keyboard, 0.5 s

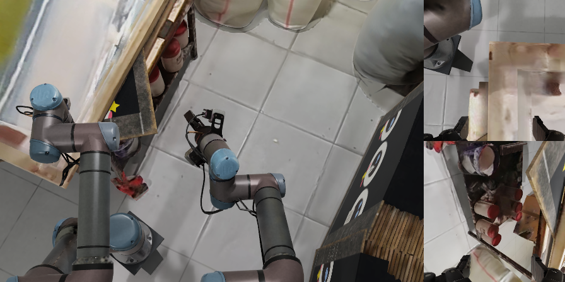R -52 1469 632, -29 63 72, -58 -72 39, 77. L -435 1415 523, -3 100 -6, -92 0 39, 82. Camera 2234, 0 93 36, 100 0 0

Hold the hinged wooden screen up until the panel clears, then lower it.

R> a21 f5 s6 i4 q1 j7 x1 L> a9 f22 s14 i2 l1 x6
